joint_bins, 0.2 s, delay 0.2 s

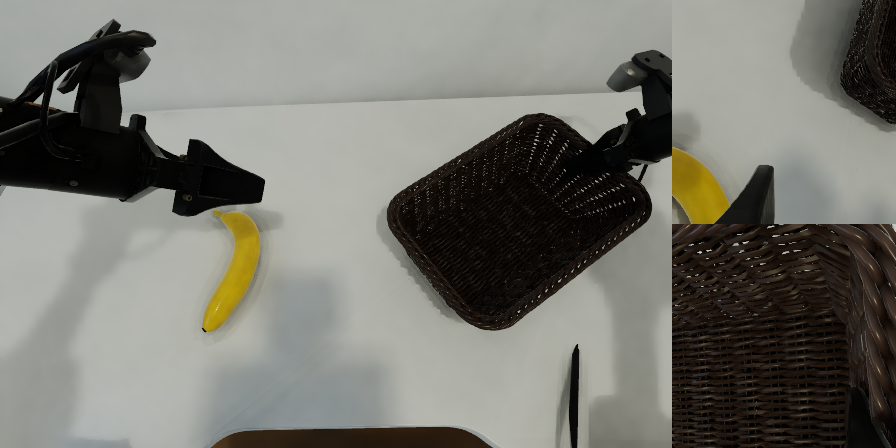R joints -21 111 -75 38 61 -70, 394 -315 97, 26 47 -84, 54 -79 -27, 12. L joints -8 75 -54 -49 56 44, 277 131 221, 31 -67 -67, -54 -71 46, 100. Camera 56 11 486, 54 3 -84, 0 -100 -3

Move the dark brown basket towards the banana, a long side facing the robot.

142 118 142 132 109 148 0 118 125 133 151 119 106 214
